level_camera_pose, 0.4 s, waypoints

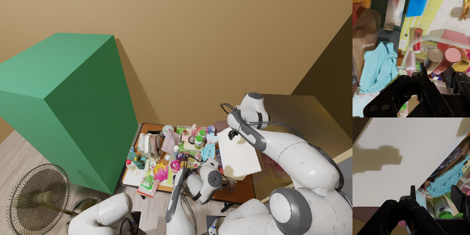R 384 801 552, 0 100 0, -79 0 -61, 54. L 161 962 400, -6 87 48, -99 3 -17, 32. Camera 1123, 1 75 66, 100 -2 0
R596700388500600500421500439054 L540741350494587548401503483032

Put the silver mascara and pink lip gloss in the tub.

L539737358491597522420506440000
